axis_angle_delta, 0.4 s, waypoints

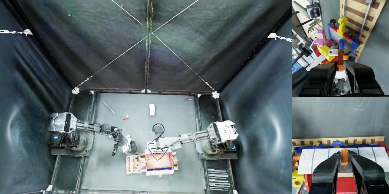R -46 -86 135, 7 1 -100, 8 -100 -1, 11. L -74 43 130, -47 -66 -58, 73 7 -68, 11. Camera -229 15 1235, 45 -1 -89, 2 -100 2

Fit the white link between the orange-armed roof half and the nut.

right position: 0.4 -0.1 -0.6; rotation: -0.34 0.94 0.00 2.9; gripper: 0.0
left position: -0.1 -0.3 0.3; rotation: -0.70 -0.72 0.01 0.7; gripper: 0.0
